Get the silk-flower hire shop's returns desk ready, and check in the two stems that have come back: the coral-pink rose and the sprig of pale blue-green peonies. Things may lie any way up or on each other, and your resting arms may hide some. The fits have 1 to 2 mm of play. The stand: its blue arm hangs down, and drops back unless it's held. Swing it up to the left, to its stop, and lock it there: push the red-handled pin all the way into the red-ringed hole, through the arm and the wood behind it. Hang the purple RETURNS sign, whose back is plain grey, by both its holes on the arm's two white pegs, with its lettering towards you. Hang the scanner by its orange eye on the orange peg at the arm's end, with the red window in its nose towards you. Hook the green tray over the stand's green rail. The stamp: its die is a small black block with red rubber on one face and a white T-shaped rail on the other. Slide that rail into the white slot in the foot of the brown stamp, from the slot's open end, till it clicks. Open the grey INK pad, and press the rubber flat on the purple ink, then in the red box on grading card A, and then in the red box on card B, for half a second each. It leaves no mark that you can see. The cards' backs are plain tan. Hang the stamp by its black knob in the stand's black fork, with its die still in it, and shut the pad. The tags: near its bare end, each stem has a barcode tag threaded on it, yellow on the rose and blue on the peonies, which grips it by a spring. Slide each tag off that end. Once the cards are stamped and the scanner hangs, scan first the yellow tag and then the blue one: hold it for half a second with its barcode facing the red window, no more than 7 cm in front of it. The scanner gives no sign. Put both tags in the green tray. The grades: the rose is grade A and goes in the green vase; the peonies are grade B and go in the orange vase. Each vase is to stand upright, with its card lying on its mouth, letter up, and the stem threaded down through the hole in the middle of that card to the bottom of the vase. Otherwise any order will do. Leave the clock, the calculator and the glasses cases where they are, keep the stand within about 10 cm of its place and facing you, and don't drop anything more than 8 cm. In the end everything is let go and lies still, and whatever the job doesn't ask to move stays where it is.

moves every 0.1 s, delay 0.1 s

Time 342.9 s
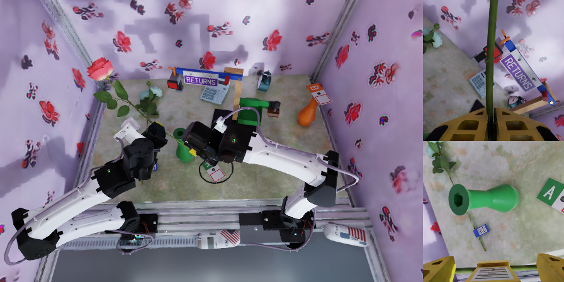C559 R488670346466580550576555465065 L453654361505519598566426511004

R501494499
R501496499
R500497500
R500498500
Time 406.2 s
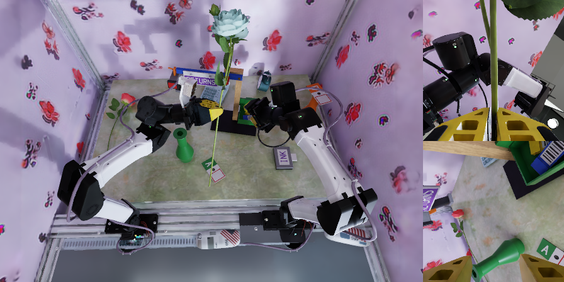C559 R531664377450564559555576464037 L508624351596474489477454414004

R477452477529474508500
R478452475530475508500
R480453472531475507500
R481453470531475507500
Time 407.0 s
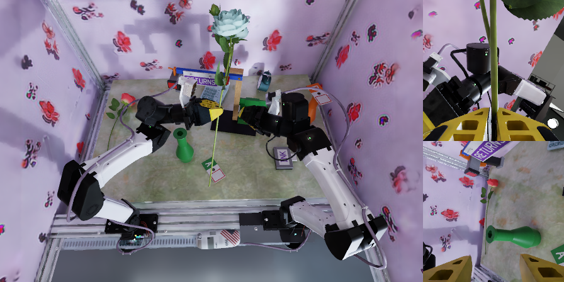C559 R523653364425537555554582519037 L508624351596474489477454414004

R487456462534477505500
R489459460534478505500
R490460458535478505500
R491463457535478505500
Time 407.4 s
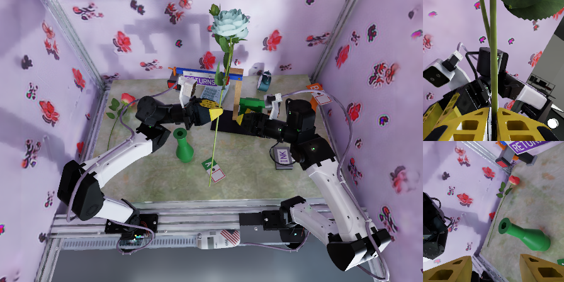C559 R521647357416523549548574547037 L508624351596474489477454414004

R492464455535479504500
R493466456534480504500
R493468459532482504500
R493472464527484504500
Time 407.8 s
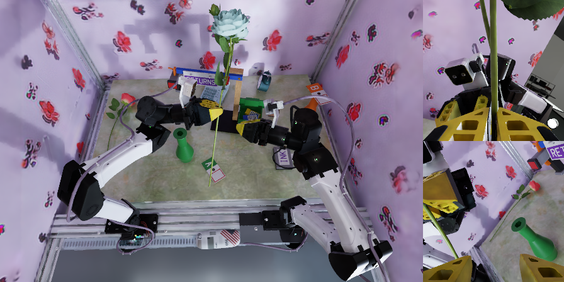C559 R520643348410511541539560569037 L508624351596474489477454414004

R490475470522486504500
R489477475518489503500
R489479478516490503500
R491480482514492503500
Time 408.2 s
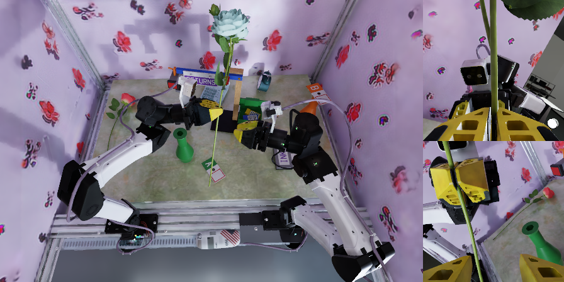C559 R516641344406506533532552580037 L508624351596474489477454414004

R492482487512495504500
R492483489510496504500
R493484492509497504500
R496484493508498504500
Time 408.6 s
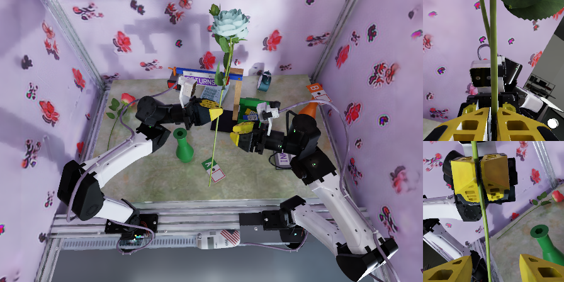C559 R514640341405504530528548583037 L508624351596474489477454414004

R498485494507499503500
R500486493507499503500
R501485493506498503500
R501485492506498503500
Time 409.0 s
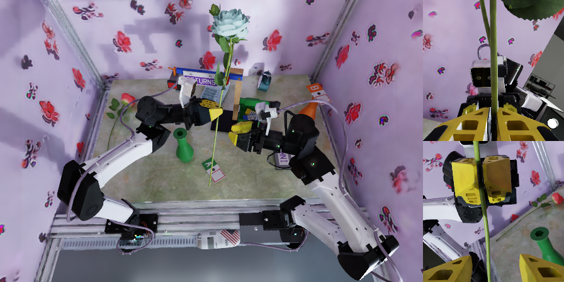C559 R513640342405504531529547584037 L508624351596474489477454414004

R501485492506498504500
R501486492506498503500
R500489493505498503500
R500493495503498502500
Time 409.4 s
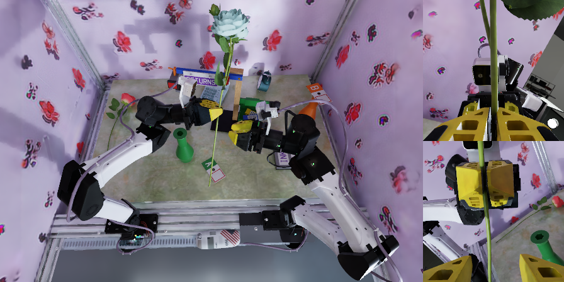C559 R513638342405502531528545585037 L508624351596474489477454414004

R500494495
R501496496
R501498497
R500499497
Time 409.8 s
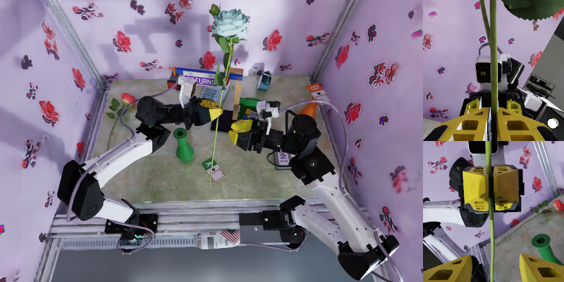C559 R513637342405500530527543586037 L508624351596474489477454414004

R500499498
hold
hold
hold
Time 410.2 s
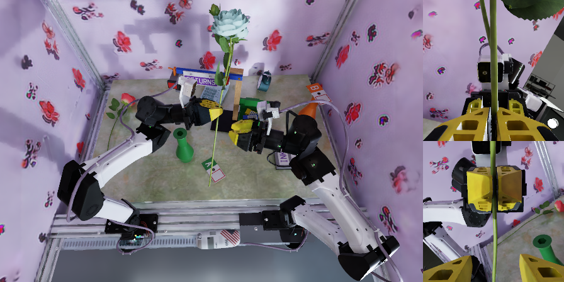C559 R513637341404500530527543586037 L508624351596474489477454414004

hold
R497500501
R494500502
R488499505498500500500
R482499509
R481497513498502501500
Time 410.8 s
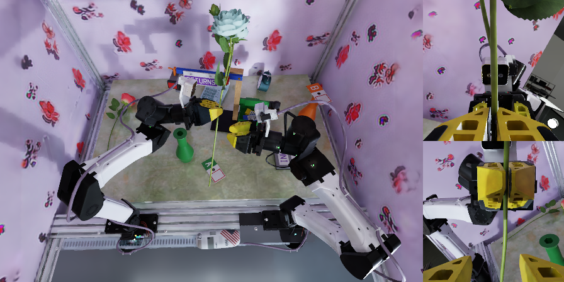C559 R510637338403499525522543588037 L508624351596474489477454414004

R482496517498504501500
R486494517499506501500
R491491514501506502500
R493491512501506502500
